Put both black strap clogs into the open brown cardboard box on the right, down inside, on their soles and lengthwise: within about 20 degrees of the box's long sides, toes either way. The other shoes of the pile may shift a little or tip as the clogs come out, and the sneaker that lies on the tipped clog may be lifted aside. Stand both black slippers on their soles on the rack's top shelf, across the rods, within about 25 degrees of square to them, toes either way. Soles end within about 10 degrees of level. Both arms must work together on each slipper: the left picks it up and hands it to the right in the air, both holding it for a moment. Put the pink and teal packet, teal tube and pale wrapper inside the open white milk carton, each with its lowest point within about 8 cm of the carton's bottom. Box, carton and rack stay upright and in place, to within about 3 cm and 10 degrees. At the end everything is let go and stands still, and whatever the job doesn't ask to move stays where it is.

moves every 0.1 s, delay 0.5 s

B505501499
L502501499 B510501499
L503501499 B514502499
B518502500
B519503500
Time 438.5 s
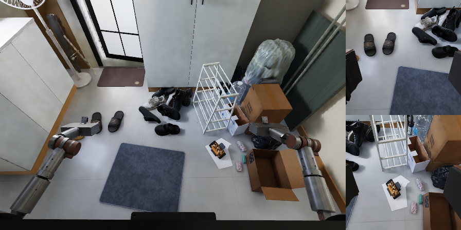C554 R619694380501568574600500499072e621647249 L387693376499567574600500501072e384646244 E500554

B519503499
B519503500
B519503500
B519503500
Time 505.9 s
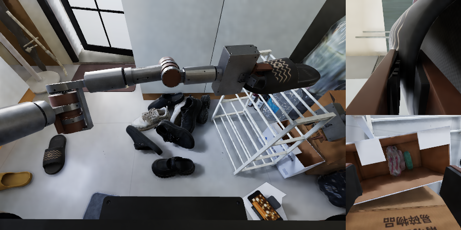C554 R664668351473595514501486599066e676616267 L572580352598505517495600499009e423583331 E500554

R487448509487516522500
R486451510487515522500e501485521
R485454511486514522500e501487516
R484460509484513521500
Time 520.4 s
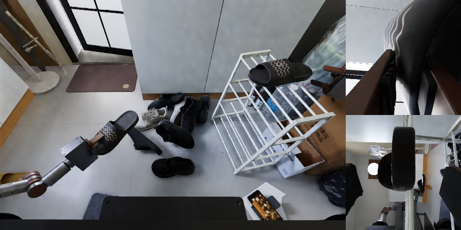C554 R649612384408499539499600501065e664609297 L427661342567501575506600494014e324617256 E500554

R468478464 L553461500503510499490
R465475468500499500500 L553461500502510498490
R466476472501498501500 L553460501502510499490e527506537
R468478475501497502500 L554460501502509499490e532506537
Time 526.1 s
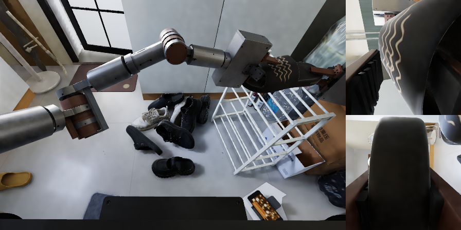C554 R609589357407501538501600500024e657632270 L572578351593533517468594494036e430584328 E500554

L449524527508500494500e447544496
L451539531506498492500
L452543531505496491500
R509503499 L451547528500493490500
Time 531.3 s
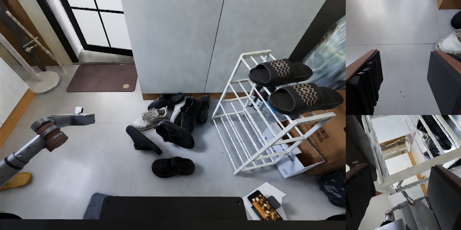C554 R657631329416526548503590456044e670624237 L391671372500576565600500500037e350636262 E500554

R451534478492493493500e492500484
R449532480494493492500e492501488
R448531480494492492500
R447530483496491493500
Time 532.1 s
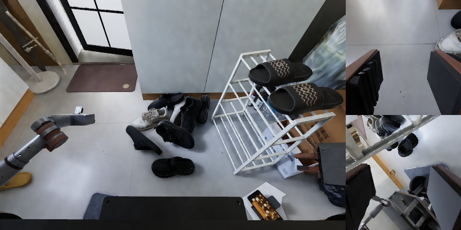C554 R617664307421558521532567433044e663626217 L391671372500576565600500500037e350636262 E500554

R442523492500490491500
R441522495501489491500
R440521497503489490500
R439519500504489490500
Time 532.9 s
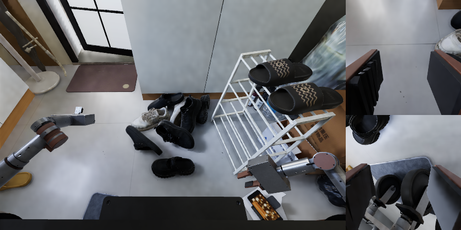C554 R571687299438578498566551444044e647637230 L391671372500576565600500500037e350636262 E500554

R438512516510487487500
R439511522513486485500
R441509527514486484500
R446506536517486483500
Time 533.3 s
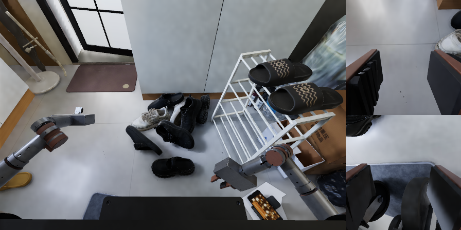C554 R542698300457590494585538463044e622646246 L391671372500576565600500500037e350636262 E500554

R451504543520485482500
R465515538514489488500
R478528532509493493500
R493529521504497496500
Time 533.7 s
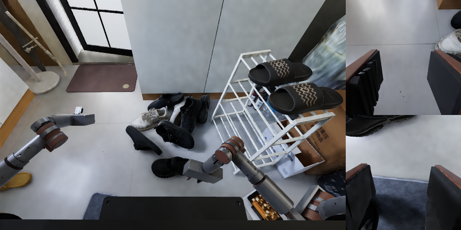C554 R517705308481598505597519487044e595645260 L391671372500576565600500500037e350636262 E500554

R497522511e494492515
R500511505e499495511
R501501503
hold
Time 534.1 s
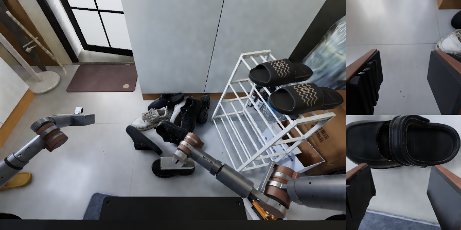C554 R503713326498597525600500506044e575637272 L391671372500576565600500500037e350636262 E500554

hold
hold
R498506503
R498512506
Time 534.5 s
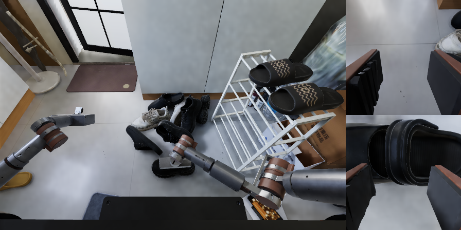C554 R502718328498597525600500507044e572635276 L391671372500576565600500500037e350636262 E500554

R498514508
R497516509500499500500
R497515508
R498513507500499499500e491489513
R498506504e495492510
R499500503
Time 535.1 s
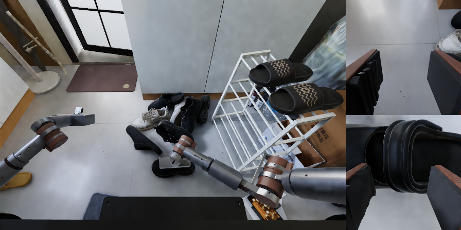C554 R501723330498597525600500507044e570633278 L391671372500576565600500500037e350636262 E500554

hold
hold
hold
R501500499500500500460
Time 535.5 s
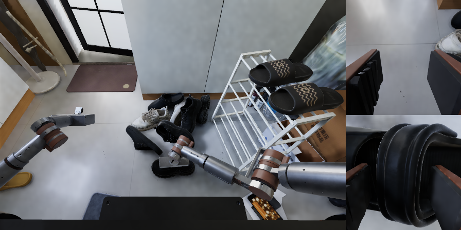C554 R500728333499597525600499508044e566630281 L391671372500576565600500500037e350636262 E500554

R500499500500500500460
R500500500500500500475
R500500500500500500478
R500500500500500500478
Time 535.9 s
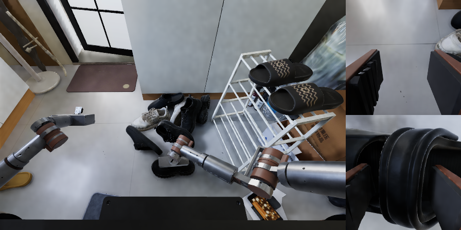C554 R500728333499597525600499508044e566629282 L391671372500576565600500500037e350636262 E500554

R500499500500500500479
hold
hold
hold
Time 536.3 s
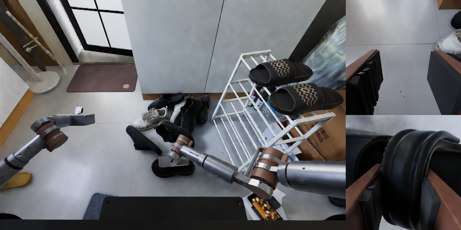C554 R500728333499597526600499508021e567630282 L391671372500576565600500500037e350636262 E500554

hold
R500489500
R500478500
R500464499
R501454496
R501451488
R500448481
R500451477e510503501
R500454474e507501502
R501466480
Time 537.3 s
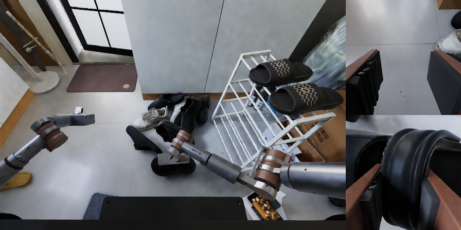C554 R500713332499597525600499508021e571632281 L391671372500576565600500500037e350636262 E500554

R499477487
R499489494
R499497499
hold
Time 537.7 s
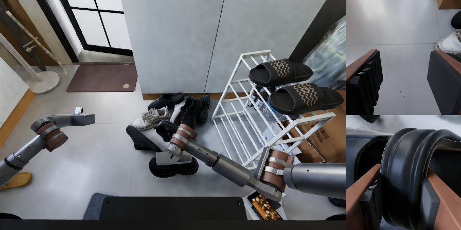C554 R501692322499597525600499508021e574634281 L391671372500576565600500500037e350636262 E500554

hold
B500499494
B501498488
B501498484
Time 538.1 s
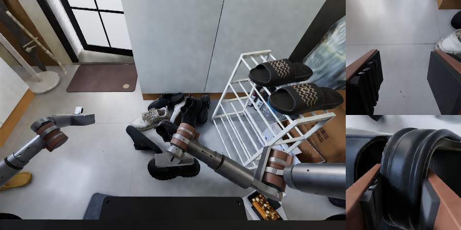C554 R501686319499597525600499508021e575634280 L391671372500576565600500500037e350636263 E500554

B502497480
B502497479
B503497479
B503497478
B503497478
B503497478
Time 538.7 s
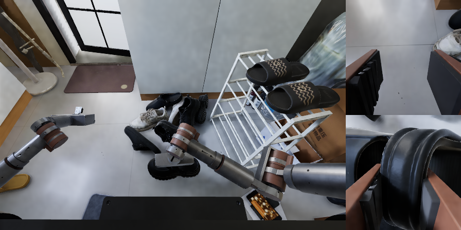C554 R502686319499597525600499507021e575634280 L393671373501576565600500499037e351636264 E500554

B503498478
B503498479
B503497479
B503497479
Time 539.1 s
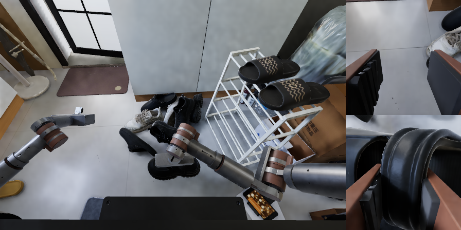C554 R501685319499597525600499507021e574632280 L392670375501576565600500499037e349635265 E500554

B503497478
B503497478
B502497478
B502497478
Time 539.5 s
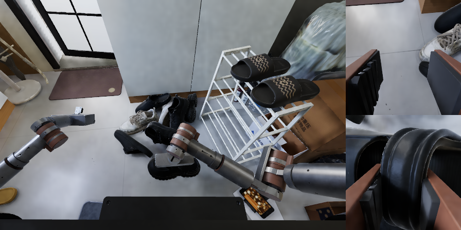C553 R501684320499597525600499507021e574632281 L392669375501576565600500499037e350634266 E500554

B503498478
B503498478
B503498479
B503497479
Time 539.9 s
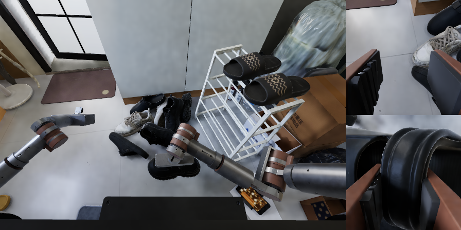C553 R502684317499597525600499507021e575632278 L393670373501576565600500498037e350635263 E500554

B503497479
B503497478
B503497478
B503497478
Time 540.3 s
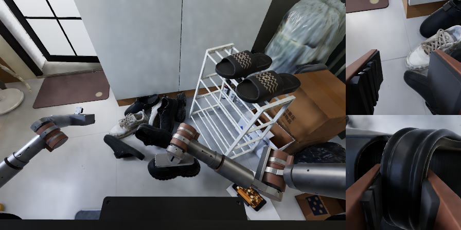C554 R501687315499597525600499507021e573635275 L392673370501576565600500498037e349638261 E500554

B503498478
B503498479
B503498479
B503497478
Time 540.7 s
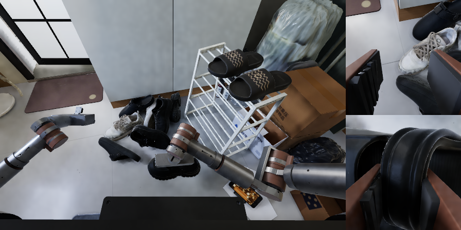C554 R501687315499597525600499506021e573635275 L392673370501576565600500498037e349638261 E500554

B503497478
B503497478
B503498478
B503498478
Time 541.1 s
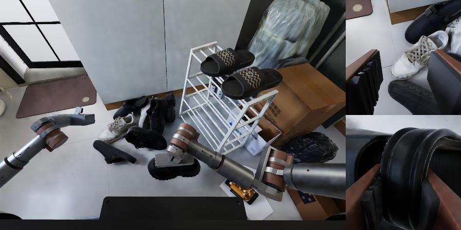C554 R499687312499597525600499507021e572635274 L390672367501576565600500499037e348637258 E500554

B503498479
B503497479
B503497479
B503497478
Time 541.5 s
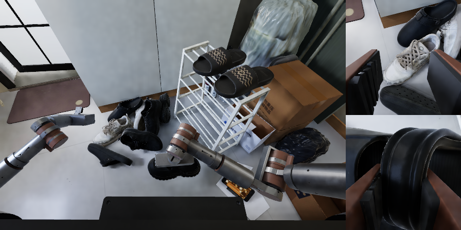C554 R503685319499597525600499507021e576633280 L394670374501576565600500499037e352635265 E500554

B503498478
B503498478
B503498478
B503497478
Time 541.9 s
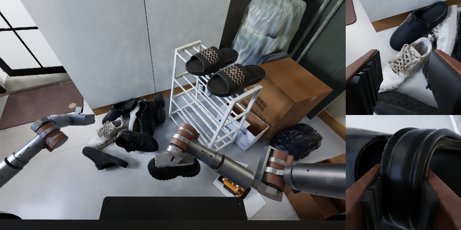C553 R501685322499597525600499506021e574633282 L393671378502576565600500498037e349636269 E500554

B503497478
B503497479
B503498479
B503498478
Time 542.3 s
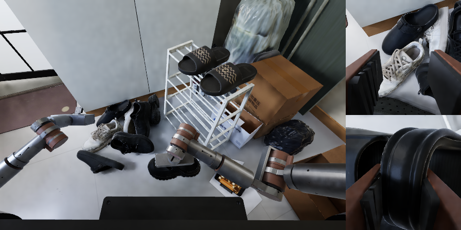C553 R496686320499597525600499507021e569634280 L387671375501576565600500498037e345636266 E500554

B503498478
B503498478
B503498478
B503498478
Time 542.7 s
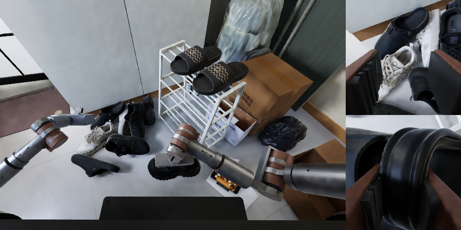C553 R502686317499597525600499507021e575634278 L393671373501576565600500498037e350636263 E500554

B503498479
B503498479
B503498479
B503498478
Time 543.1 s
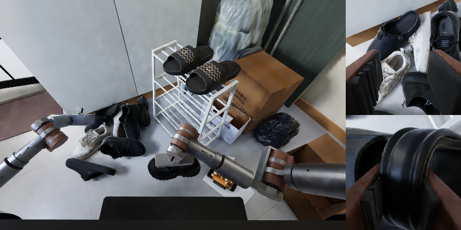C554 R500688322499597525600499508021e573635283 L391673377501576565600500499037e349638267 E500554

B503497478
B503497478
B503497478
B503498478
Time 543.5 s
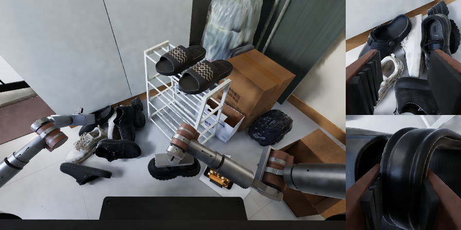C554 R501684318499597525600499507021e574632279 L391669373501576565600500499037e349634263 E500554

B503498478
B503498478
B503498479
B503498479
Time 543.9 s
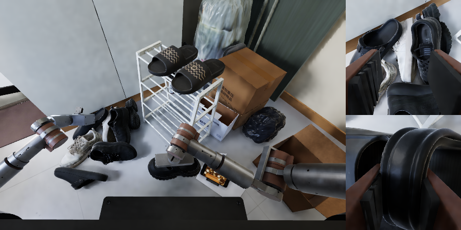C554 R500685316500597525600499505021e572633276 L392671373502576565600500497037e348636265 E500554

B503499484
B502499490
B502500494
hold
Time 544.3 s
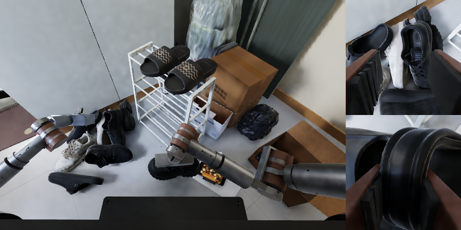C554 R503685313499597525600499507021e575633274 L394670368501576565600500498037e351635259 E500554

hold
hold
hold
hold
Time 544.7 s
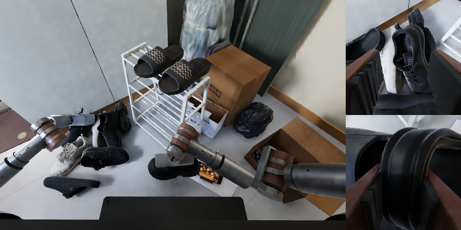C554 R500688319499597525600499508021e574636281 L391673373500576565600500500037e349638263 E500554

R512499501499494500490 L500506505496499498508
R524498502499488500490 L501512510492498495508
R542498506499481500490 L501518519488497491500
R555496507498474501490 L501524526485496487500
R563496510498472500490 L498526530485495484500
R565496511499471500490 L496528531485494481500
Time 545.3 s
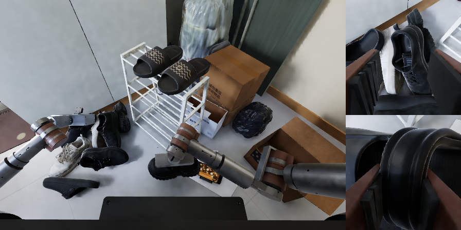C554 R501687318497597524599500513021e579636282 L391675373501578562600498500043e350637266 E500554

R565495511499471501490 L495527528487494479500
R567495510499472500490 L495526526490495477500
R567495510499473500490e575472506 L497520519493496478500
R567496509499473500490e572467500 L498514513495497479500
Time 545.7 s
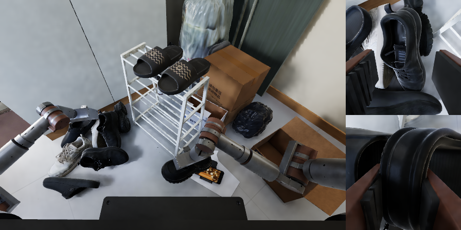C554 R523685320488598518587502549021e603637289 L391686382514589544598480508044e351633279 E500554

R566496507500474501490 L499509508497498484500
R567495506500474501490 L499505505498499490500
R568495506500475500490 L500502502499500495500
R567496505500477500490 L500499502
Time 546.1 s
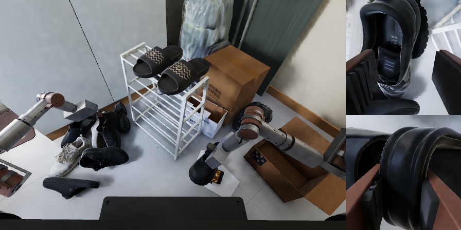C554 R550683324479597508556505583021e637628295 L390698392542586531585451520044e353627292 E500554

R566496503501478501490
R568497503501479500490
R568498501501480500490
R566498501501480500490
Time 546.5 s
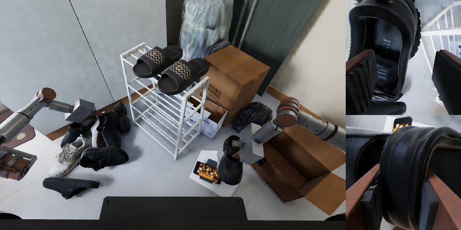C554 R577680327474597499516506599021e664611292 L389701394555578529576438523044e355624298 E500554

R566500501501480500490
R565501501502481500490
R565503500502482499490
R565505501502482500490
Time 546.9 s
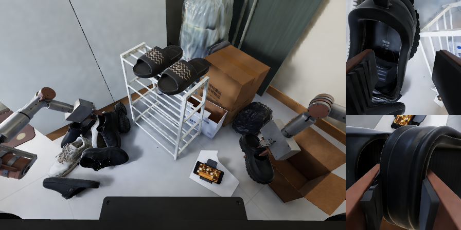C554 R605678328474596491480503598021e681593286 L389701395555578529575438523044e355624299 E500554

R542526500501488500490
R520546498500495499490
R502550495e489541496
R495548495e487542495
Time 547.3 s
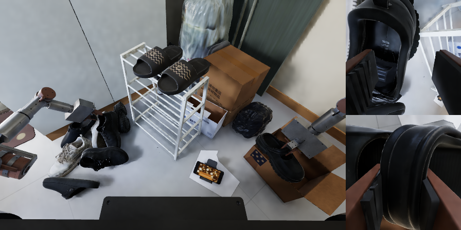C554 R633679328477596486450500587021e688582280 L389701395555578529575438523044e355624299 E500554

R492545494
R491541494
R491539494
R491539495
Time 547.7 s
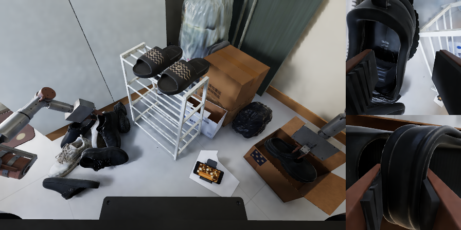C554 R646694329480597486440500580021e688586278 L389701395555578529575438523044e355624299 E500554

R494533497
R496527498
R498522500
R499518500
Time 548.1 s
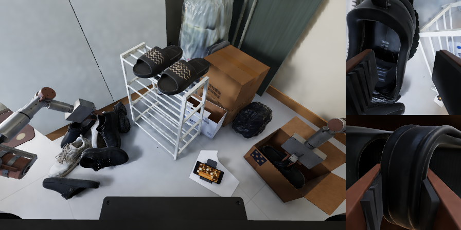C554 R642713327479597485440499580021e681601277 L389701395555578529575438523044e355624299 E500554

R499509500
hold
hold
hold
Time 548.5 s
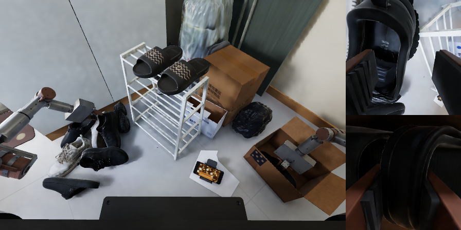C554 R641726325480597484440501580021e676609277 L389701395555578529575438523044e355624299 E500554

R500500500500499500523 L504505501
R500500500500499500523 L508511503
R500500500500500500512 L512514504
L513515504
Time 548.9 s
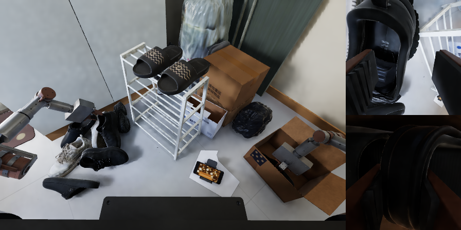C554 R641729325479597484440500580021e674612277 L389701395555578529575438523044e355624299 E500554

R500490500 L514516504
R500480500 L514516505
R501465500 L512514504
R501453500 L510512503
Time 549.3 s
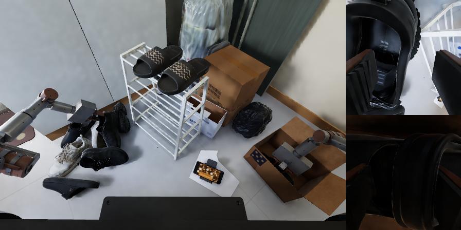C554 R641728325479597484440500580043e674611277 L392705395556578529575438523044e358624301 E500554

R503447500 L506505502
R503444500 L503500501
R503443501
R503443501
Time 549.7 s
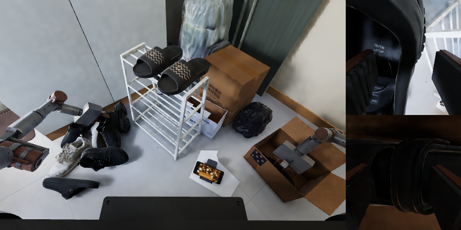C554 R640722325479597484440500580043e677607277 L397711397555578529575438523044e364623305 E500554

R503447501
R503450501
R502464501
R502476501
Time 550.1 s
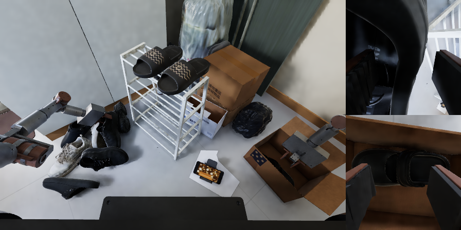C554 R640696325479596484440500580043e687588277 L399714397556578529575438523044e366622307 E500554

R501488501
R501497501
hold
hold
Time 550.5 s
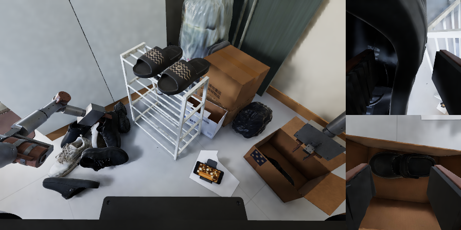C554 R641675325479597485440500580043e692574277 L399714397556578529575438523044e366622307 E500554

L500500500500499500460
L500500500500499500460
L499500500500500500478
L500500500500500500486
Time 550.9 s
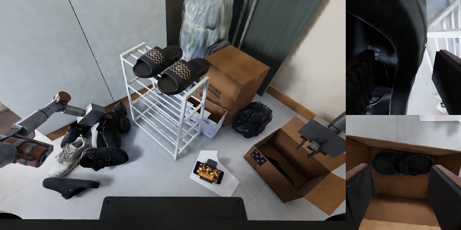C554 R641672325479597485440500580043e692570277 L399714397556578529575438523044e366622307 E500554

L500500500499500500487
L500499500500500500487
hold
hold
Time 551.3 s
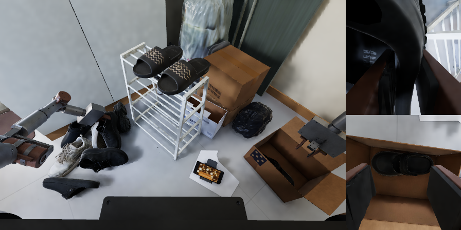C554 R641672325479597485440500580043e692570277 L399713398555578529575438523014e366622307 E500554

hold
hold
hold
L501489498
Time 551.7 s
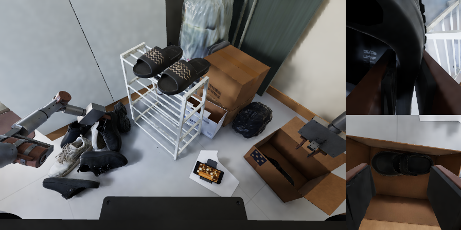C554 R641672325479597484440500580043e692570277 L399713398555578529575438523013e367622307 E500554

L502478496
L501466492
L502454490
L504451487499500501490
